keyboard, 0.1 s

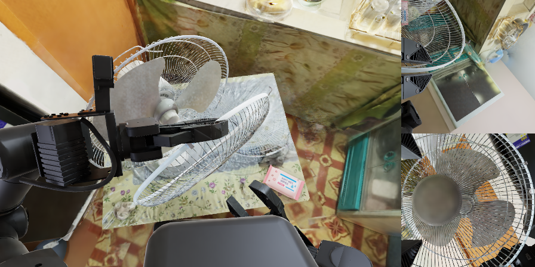R 89 575 75, -66 -9 75, 38 -89 24, 108. L 33 363 149, 94 25 25, 35 -78 -52, 17. Camera 898, 0 94 35, 100 0 0

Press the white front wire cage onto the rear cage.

R> a1 r1 w1 L> r1 w1 x17
